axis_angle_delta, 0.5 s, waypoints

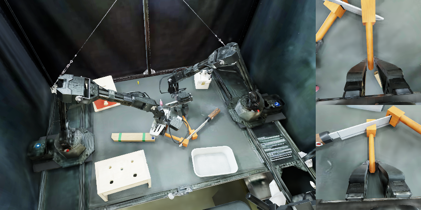R 40 -117 13, -78 -12 -61, -15 99 0, 12. L -40 17 37, -17 -24 -96, -79 62 -2, 14. Camera -510 150 905, 60 -13 -79, -22 -97 -1

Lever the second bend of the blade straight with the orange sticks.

right position: 0.0 -0.1 -0.2; rotation: -0.66 -0.75 0.01 1.1; gripper: 2.8
left position: -0.6 -0.1 0.0; rotation: -0.10 0.05 0.99 4.8; gripper: 0.0
